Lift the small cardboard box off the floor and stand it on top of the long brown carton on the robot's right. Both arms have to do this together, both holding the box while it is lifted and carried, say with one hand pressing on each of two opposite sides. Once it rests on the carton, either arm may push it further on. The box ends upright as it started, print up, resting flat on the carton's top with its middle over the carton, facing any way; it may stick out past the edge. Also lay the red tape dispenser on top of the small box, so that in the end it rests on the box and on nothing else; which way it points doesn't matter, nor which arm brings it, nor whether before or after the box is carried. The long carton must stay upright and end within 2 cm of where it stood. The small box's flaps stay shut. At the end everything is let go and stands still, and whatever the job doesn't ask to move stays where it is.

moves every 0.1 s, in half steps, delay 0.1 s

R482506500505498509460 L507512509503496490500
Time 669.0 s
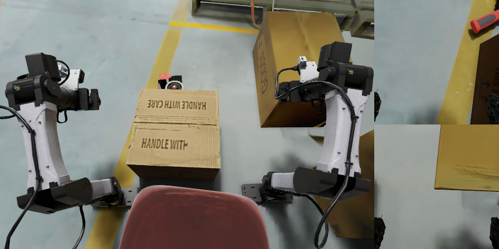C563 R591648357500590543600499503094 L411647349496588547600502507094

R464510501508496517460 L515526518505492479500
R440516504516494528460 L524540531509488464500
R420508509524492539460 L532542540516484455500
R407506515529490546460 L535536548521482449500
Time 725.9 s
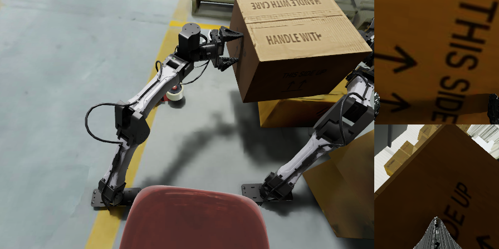C563 R630621410434489575538580545000 L548628395598503517500401517094

R504508512493500507500 L550522493507498493500
R504508512493500507500 L548522493507498493500
R504508512493500507500 L548522493507498493500
R504508512493500507500 L548522493507498493500
R501506510495500505500 L548522493507498493500
R501504508 L548522493507498493500
R499502506 L548522493507498493500
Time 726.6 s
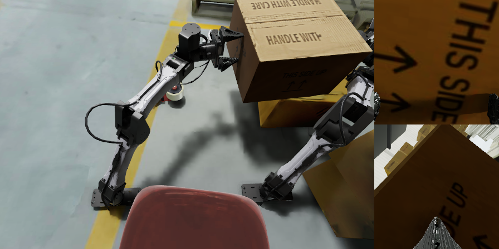C563 R631622411434490575537583543000 L548628395598503517500401517094

L548522493507498493500
L548522493507498493500
L548522493507498493500
R500500500500500500500 L500500500500500500500
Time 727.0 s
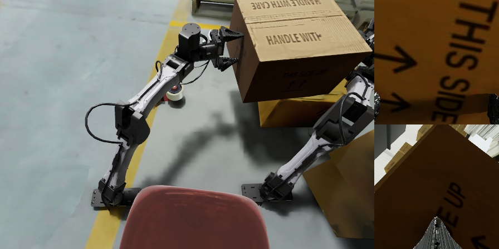C563 R630622411434490575536583542000 L548628395598503517500401517094

hold
L504500499
L510492499
R506498497 L512488500505494495500
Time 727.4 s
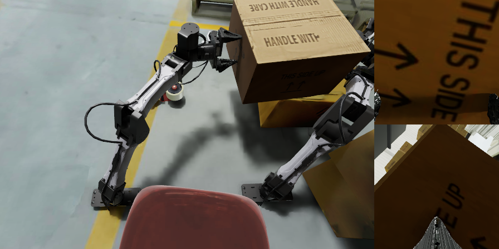C563 R630623412434490574535583542000 L547630394599506514503402519094

R506498497 L514484500505494493500
R506498497 L514484502505494493500
R506498497 L522484497507494489500
R506498497 L527486492506494483500
R510494501503506504500 L531486488506496483500
R515488504505508505500 L532484485506496485500
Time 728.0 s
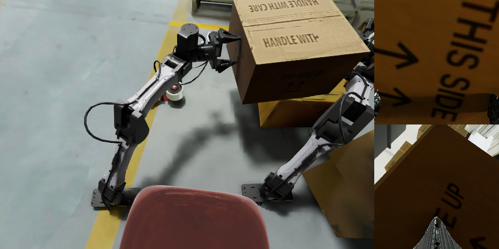C563 R629623412434491574535583542000 L547631395599505514502402519094

R526476511510516511500 L534478481506496487500
R534464515514524516500 L533478479507498489500
R547450520519530520500 L533478479507498489500
R553440519521534521500 L533478479505498489500
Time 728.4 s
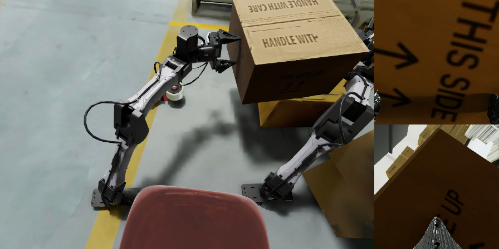C563 R631621413437487577535583543000 L547632395599504514501402519094

R554430513518532516500 L533478479505498489500
R554422509518530512500 L533478479507498489500
R553410501515530506500 L533478479507498489500
R554404497513532504500 L533478479507498489500
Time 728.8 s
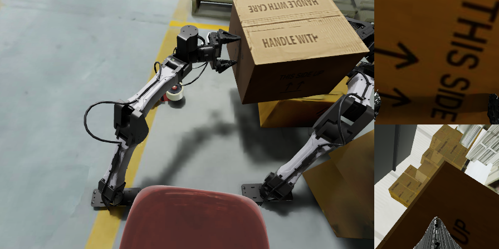C563 R636613416447478582535583544000 L547632395599504514501402519094

R553404491508534503500 L533478479507498489500
R552398483506536501500 L533478479507498489500
R544416480504530501500 L533478479507498489500
R530406470506530497500 L537478475507498489500
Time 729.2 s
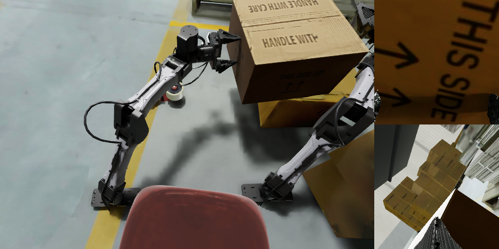C563 R642602417457476587539582542000 L547632395599504514501402519094

R517396459505532495500 L540480470507500489500
R508402458505528493500 L540480470507500489500
R494388442507528489500 L548480467507498491500
R480378428504528483500 L558482464505496493500
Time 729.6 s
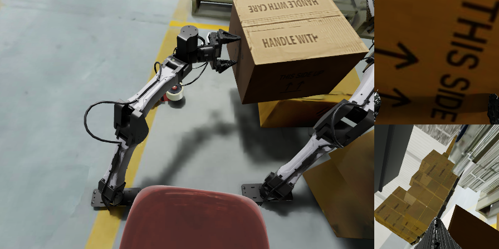C563 R645596417466479591543583536000 L547632395599503515501402519094

R478386430506524485500 L558482464505496493500
R461388423505522481500 L563484459505494493500
R451398420501522480500 L568486454505494495500
R454414428499520480500 L570488450505494495500
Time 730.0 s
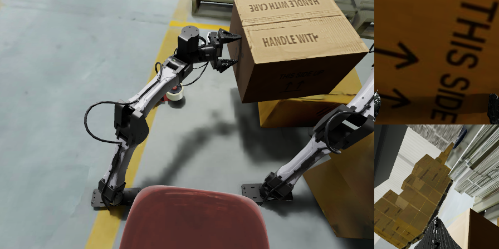C563 R641586412471482594549582530000 L547631396598503519500402519094

R439420426499516478500 L573490445506494497500
R431432425497514478500 L575492441504494497500
R423442428495510478500 L574494439504494499500
R409444428496506474500 L574496439504496499500
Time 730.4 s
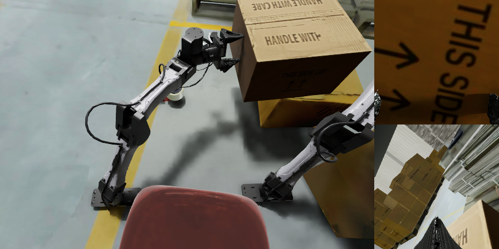C563 R635579405476489596557579523000 L550631397596504528499402518094

R401450427498504472500 L572496439504496499500
R401456429498504472500 L570496440504496501500
R400462433500504468500 L573500441504494501500
R400470437501506465500 L578502439503494504500
